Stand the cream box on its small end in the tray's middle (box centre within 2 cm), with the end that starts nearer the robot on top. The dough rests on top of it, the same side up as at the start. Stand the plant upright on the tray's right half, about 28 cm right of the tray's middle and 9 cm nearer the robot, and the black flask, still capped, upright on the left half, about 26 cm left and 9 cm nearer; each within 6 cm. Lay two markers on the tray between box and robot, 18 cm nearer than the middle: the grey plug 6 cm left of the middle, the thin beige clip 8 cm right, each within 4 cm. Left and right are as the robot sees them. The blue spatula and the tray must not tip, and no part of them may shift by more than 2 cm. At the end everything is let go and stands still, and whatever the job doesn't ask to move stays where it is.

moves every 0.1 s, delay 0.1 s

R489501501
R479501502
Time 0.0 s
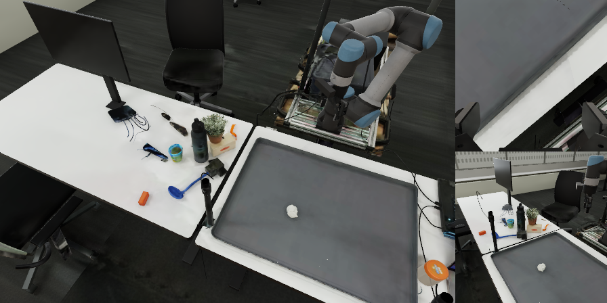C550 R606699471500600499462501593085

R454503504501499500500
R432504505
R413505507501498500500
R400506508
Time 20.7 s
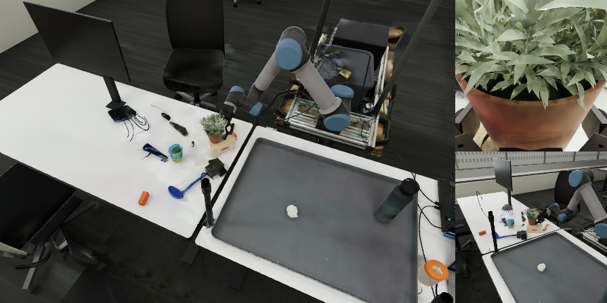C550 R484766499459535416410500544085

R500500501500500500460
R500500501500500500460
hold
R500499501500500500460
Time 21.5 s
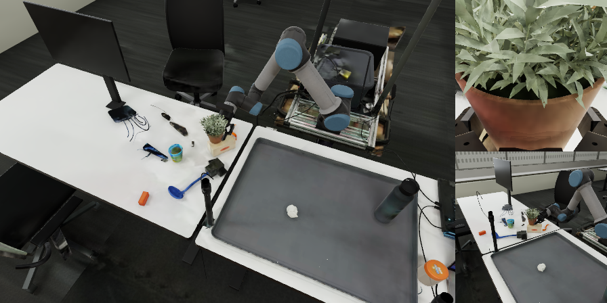C550 R484766499459534415410500543075

R499499500
R499499500
R500493500
R500487500
R500477500
R500468500
R500468500
R501470500
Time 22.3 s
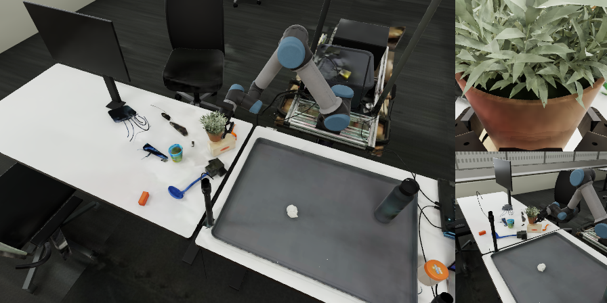C550 R484761499459535416410500544075

R501478500
R501486500
R501491500
R501495500
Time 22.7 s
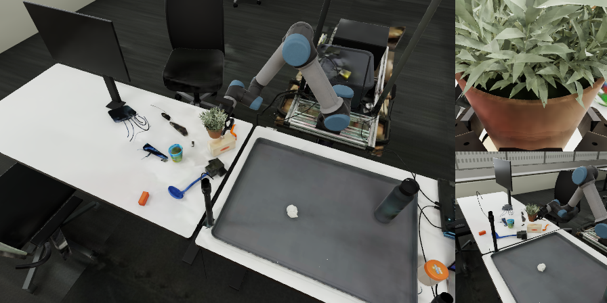C550 R484756499459535415410500544075

R501497500
R501498500
R501498500
hold
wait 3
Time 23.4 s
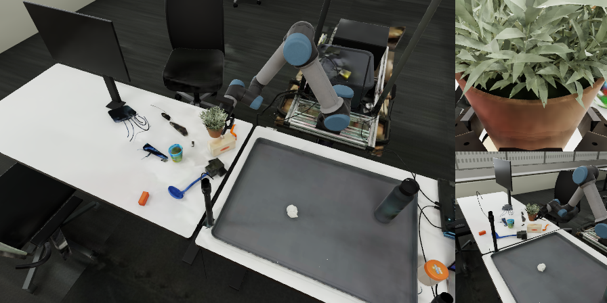C550 R484755499459535415410500543075

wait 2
R508501494500499500490
R516501487500497500490
R535502473500493500490
R552502460500489500490
R569503447500485500490
R581503438500482500490
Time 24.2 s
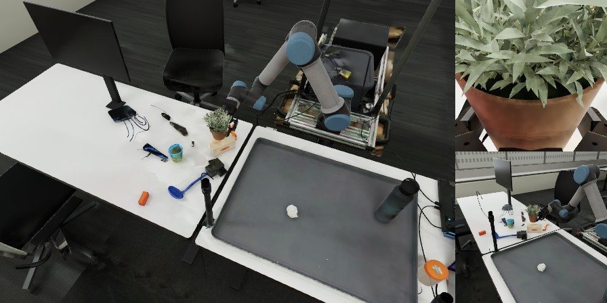C550 R491756494463535414408500539075

R589503432500481500490
R594503429500480500490
R596503428500480500490
R598504428500479500490
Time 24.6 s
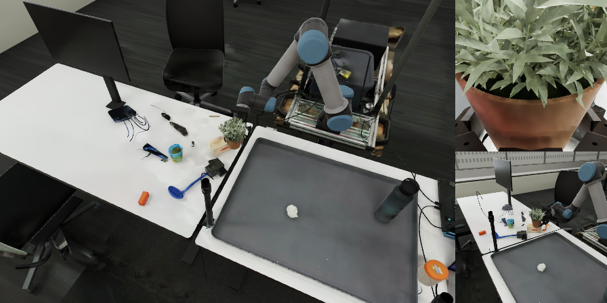C550 R511756478477535409403500525075

R598505428500479500490
R598507428500479500490
R588524435500481500490
R578541443500484500490
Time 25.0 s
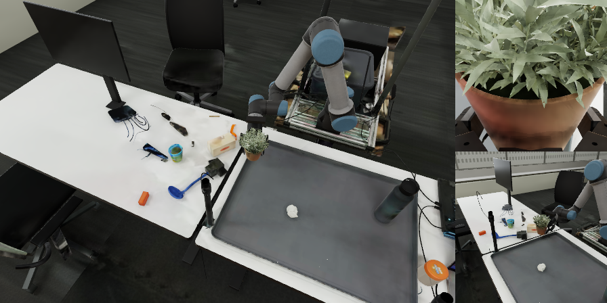C550 R534758461492535406400500508075

R557552459500488500490
R539558473500492500490
R523553484500495500490
R513547491
